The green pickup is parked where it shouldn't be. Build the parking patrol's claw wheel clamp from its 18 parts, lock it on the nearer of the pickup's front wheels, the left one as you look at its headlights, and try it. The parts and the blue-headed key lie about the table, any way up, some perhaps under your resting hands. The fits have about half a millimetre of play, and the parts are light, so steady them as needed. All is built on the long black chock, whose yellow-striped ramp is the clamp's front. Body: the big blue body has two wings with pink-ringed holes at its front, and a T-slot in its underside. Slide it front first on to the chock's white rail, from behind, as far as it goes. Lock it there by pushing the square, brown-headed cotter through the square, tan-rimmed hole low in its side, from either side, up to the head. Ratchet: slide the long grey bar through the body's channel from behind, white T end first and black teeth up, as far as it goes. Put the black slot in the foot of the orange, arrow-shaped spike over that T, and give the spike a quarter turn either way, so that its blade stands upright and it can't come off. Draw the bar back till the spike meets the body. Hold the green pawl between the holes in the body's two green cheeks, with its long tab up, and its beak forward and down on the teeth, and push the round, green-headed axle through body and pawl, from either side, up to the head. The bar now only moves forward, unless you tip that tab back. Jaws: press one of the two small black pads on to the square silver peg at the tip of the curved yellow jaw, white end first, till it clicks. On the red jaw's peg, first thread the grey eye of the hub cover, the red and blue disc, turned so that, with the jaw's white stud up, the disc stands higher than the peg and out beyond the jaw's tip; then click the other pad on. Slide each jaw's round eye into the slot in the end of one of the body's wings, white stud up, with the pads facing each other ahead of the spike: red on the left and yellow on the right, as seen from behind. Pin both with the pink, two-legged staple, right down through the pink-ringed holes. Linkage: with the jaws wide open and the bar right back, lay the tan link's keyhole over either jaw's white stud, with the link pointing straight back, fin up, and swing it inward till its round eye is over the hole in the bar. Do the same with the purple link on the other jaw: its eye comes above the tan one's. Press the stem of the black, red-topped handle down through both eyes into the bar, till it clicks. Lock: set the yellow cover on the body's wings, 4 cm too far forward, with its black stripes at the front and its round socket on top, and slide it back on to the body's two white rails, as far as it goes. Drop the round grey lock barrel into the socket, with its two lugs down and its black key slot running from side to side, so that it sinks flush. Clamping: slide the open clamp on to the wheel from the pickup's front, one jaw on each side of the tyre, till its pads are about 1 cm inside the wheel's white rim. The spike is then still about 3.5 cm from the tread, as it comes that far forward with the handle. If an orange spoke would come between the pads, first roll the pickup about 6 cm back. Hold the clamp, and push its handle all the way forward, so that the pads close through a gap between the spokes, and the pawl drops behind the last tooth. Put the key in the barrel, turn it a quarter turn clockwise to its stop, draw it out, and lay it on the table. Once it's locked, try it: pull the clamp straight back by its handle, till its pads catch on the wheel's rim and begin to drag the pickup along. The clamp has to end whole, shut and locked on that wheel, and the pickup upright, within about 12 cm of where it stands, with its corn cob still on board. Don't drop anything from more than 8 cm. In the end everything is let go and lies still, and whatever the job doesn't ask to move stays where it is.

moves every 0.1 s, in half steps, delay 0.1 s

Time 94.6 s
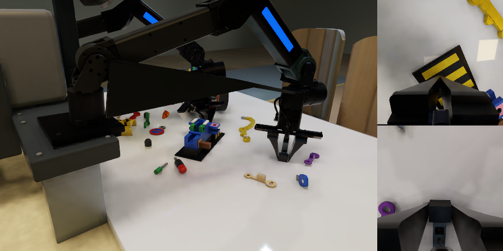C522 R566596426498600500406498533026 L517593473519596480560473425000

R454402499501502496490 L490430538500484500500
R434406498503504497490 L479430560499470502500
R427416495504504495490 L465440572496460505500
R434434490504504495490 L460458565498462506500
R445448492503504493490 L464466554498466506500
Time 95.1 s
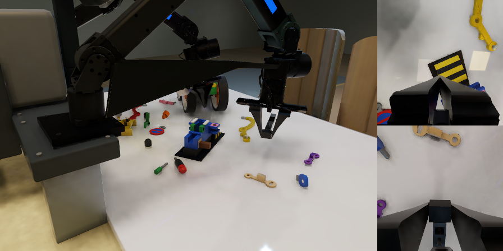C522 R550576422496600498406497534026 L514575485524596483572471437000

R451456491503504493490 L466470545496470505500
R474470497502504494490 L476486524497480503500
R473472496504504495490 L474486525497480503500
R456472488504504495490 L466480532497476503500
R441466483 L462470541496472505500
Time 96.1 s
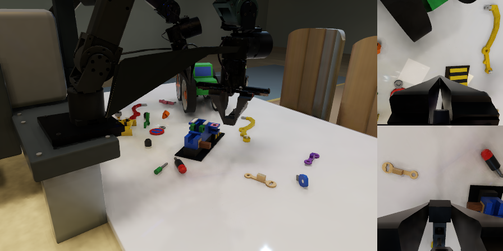C522 R524564413498600498407498537026 L501560501529595491591470470000

R470488489505504494490 L470488522497480503500
R455490482505504494490 L459486519495478503500
R440488475 L450478529496472502500
R468490489 L467488522496480502500
R470494489504502495490 L468490518496480502500
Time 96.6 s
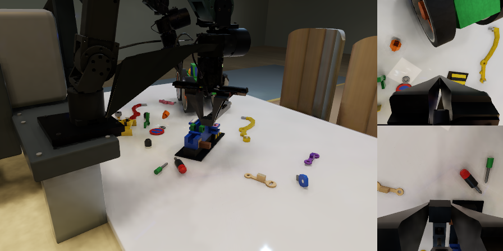C522 R511562407498600498408499538026 L493553508531595495594468488000

R458498482504504495490 L458488517496476502500
R442500473503504497490 L450480524496472502500
R467498486504502495490 L466490519499480502500
R472502487503502493490 L465494515497480500500
R462508480503502493490 L455492515496476502500
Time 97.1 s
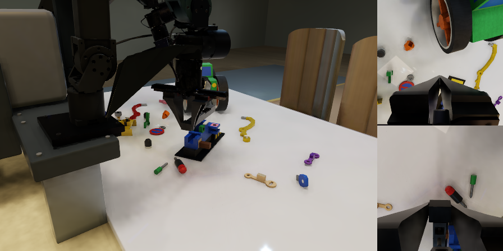C522 R499563401498600498408499539026 L484549513532595499595468504000

R447512470504502495490 L447484521494472501500
R470506483504502495490 L467490515497480500500
R478516490505502494490 L466494511497480500500
R472532487503504493490 L454494509497476500500
R461540479504504495490 L445490514496472499500
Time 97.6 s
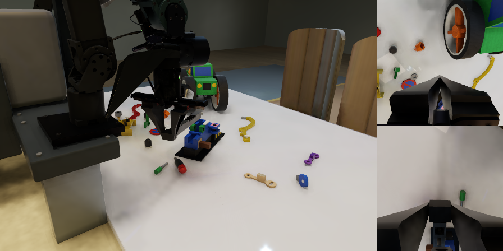C522 R488567395499600498408500540026 L474545516534594503592467521000

R479552488505502494490 L443490516496470499500
R500564503506502492490 L442492512496470499500
R512566510506502489490 L444494509496470499500
R518556512506502489490 L437494508494466498500
R519550508506500489490 L430496507495462496500
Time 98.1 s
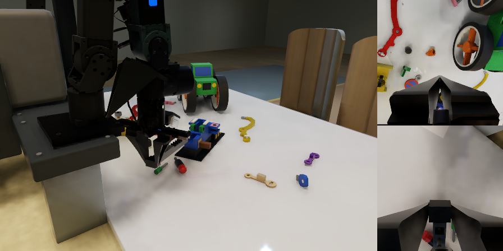C522 R480582390497600497409499541026 L461541519534594509583465543000

R518532509508500491490 L449498505497472497500
R517512508506500492490 L449502503497472497500
R515500510505500494490 L438504501495466496500
R508498506 L450502501494472498500
R505498507 L452504499495470496500
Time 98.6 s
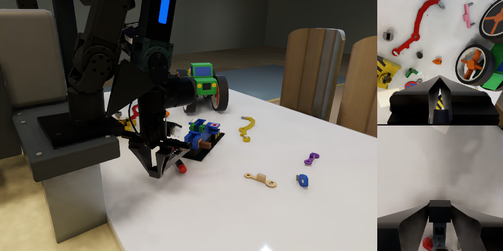C522 R482587390500600499409500542026 L446540520534593515569464563000

R505498507 L438510494497466495500
R506498505 L453508495497474497500
R506498505 L461508497495476496500
R506498505 L460510496497476495500
R506498505 L459512493495476496500
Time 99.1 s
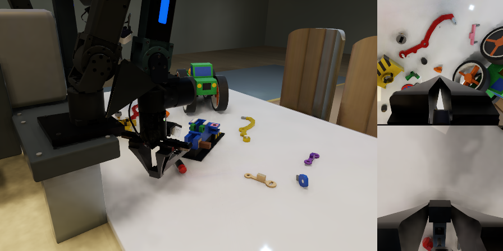C522 R482587390500600499409500542026 L434542519534592521552463577000

R506498505 L473508496498482496500
R506498505 L477508497498484496500
R503498505 L480508496498486499500
R500500503 L484506497498488499500
L486506499498490499500
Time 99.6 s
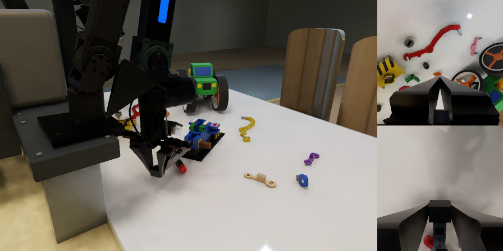C522 R482587391501600499409501542026 L428543517534591524541463584000

L486506499498490499500
L484506497498490499500
L486506499500490497500
L490504500500494500500
hold
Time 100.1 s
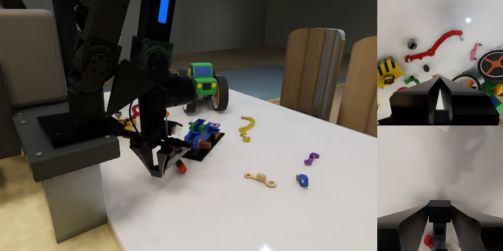C522 R482587391501600499409501542026 L424545517533591526534463587000

hold
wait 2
R502500504502498501490
R502500507503494503490
R501500506
hold
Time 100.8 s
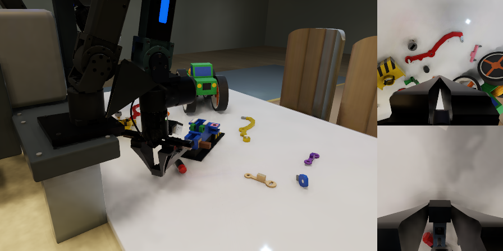C522 R483587392501600501408500540026 L424545517532591526534463587000

hold
hold
hold
hold
hold
hold
